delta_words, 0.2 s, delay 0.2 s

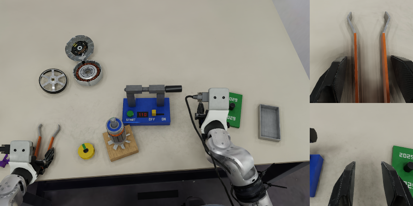R 148 599 340, 2 40 91, 100 -1 -2, 34. L -322 676 233, 5 57 82, 100 0 -6, 54. Camera 687, 0 87 50, 100 0 0

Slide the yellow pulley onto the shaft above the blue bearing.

R right 82 down 40 away 13 tipaway 2 cw 13 open 1 L up 17 near 16 tipaway 0 open 1
